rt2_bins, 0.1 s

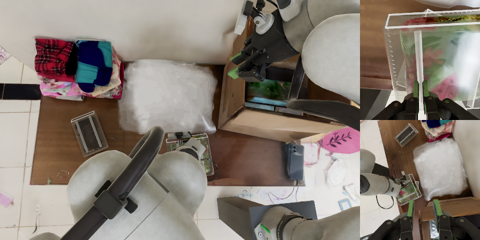R 454 -107 567, 2 45 -89, 94 -32 -14, 36. L 251 20 99, 1 0 -100, 6 -100 0, 10. Camera 212 78 1129, 21 -7 -98, -9 -100 5

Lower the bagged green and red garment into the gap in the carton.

0 129 131 128 131 127 138 154 134 131 138 127 126 124 255
